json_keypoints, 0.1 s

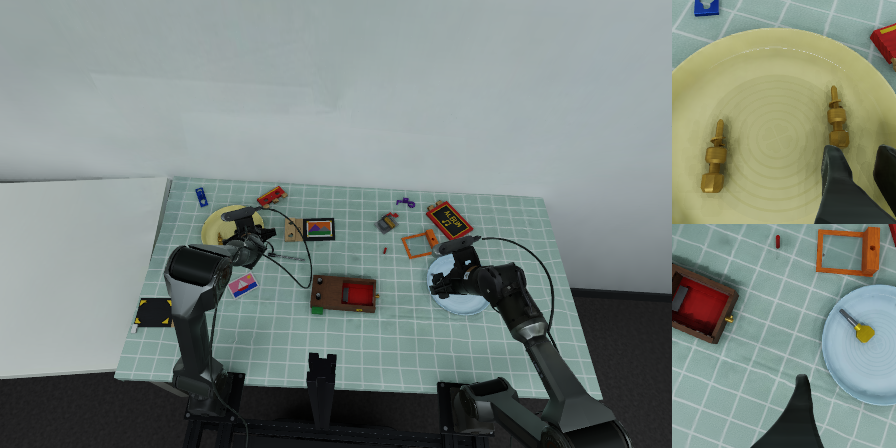R 238 -228 209, 42 12 -90, 37 -93 4, 58. L 427 289 38, 66 24 -71, 34 -94 -1, 25. Camera -141 30 1025, 53 1 -85, 6 -100 3
{"right": {"points": [187.8, -242.6, 316.4, 224.1, -191.4, 206.9, 252.7, -264.3, 210.3]}, "left": {"points": [347.8, 260.1, 123.6, 434.3, 267.5, 37.7, 419.2, 310.0, 38.0]}}

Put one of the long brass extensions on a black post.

{"right": {"points": [187.9, -242.7, 316.6, 224.2, -191.1, 207.1, 253.1, -264.7, 210.6]}, "left": {"points": [360.2, 265.4, 114.3, 447.2, 273.0, 29.0, 432.2, 314.9, 29.1]}}
